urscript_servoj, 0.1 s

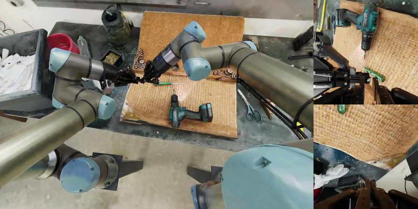R joints 105 -76 107 -116 -45 -97, 422 138 200, -24 67 -70, -94 -34 0, 3. L joints 73 -98 138 -161 -125 -46, 415 165 214, 25 -66 -71, -25 66 -71, 16. Camera 85 3 767, 36 9 -93, 11 -99 -6
servoj([1.8252, -1.3318, 1.8613, -2.0213, -0.7875, -1.6866]) # right
rq_move(245) # right
servoj([1.2825, -1.7185, 2.4092, -2.8153, -2.1781, -0.8072]) # left
rq_move(208) # left

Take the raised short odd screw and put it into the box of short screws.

rq_move(255) # right
servoj([1.2803, -1.7147, 2.4102, -2.8214, -2.1767, -0.8095]) # left
rq_move(206) # left
